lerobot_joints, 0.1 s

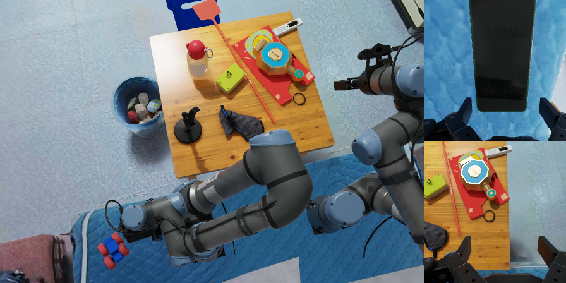R joints -73 -54 -112 -76 82 15, 374 -310 418, 47 1 -88, -1 -100 -1, 88. L joints 7 -51 -159 -64 90 0, 113 416 33, 1 -7 -100, 99 10 0, 88. Camera -18 221 1357, 30 -6 -95, -21 -98 0
{"right_j1.pos": -72.7, "right_j2.pos": -54.2, "right_j3.pos": -112.1, "right_j4.pos": -76.4, "right_j5.pos": 82.4, "right_j6.pos": 15.1, "right_grip.pos": 100, "left_j1.pos": 6.7, "left_j2.pos": -50.9, "left_j3.pos": -158.8, "left_j4.pos": -64.3, "left_j5.pos": 90.3, "left_j6.pos": 0.3, "left_grip.pos": 100}

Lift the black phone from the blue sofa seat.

{"right_j1.pos": -72.7, "right_j2.pos": -54.2, "right_j3.pos": -112.1, "right_j4.pos": -76.4, "right_j5.pos": 82.4, "right_j6.pos": 15.1, "right_grip.pos": 100, "left_j1.pos": 7.6, "left_j2.pos": -51.7, "left_j3.pos": -159.8, "left_j4.pos": -62.6, "left_j5.pos": 90.4, "left_j6.pos": 1.3, "left_grip.pos": 100}
